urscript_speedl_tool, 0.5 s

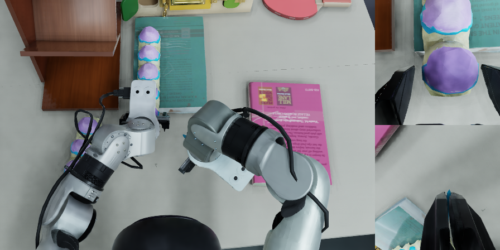R 76 762 292, 14 97 21, -61 25 -75, 3. L -48 809 401, 3 77 64, 100 0 -4, 65. Camera 854, 4 91 42, 100 -5 0

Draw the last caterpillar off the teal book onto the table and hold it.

speedl(in_tool([0.000, 0.000, 0.000, 0.00, 0.00, 0.00]), a=5) # right
rq_move(255) # right
speedl(in_tool([0.000, 0.000, 0.000, 0.02, 0.00, 0.00]), a=5) # left
rq_move(114) # left
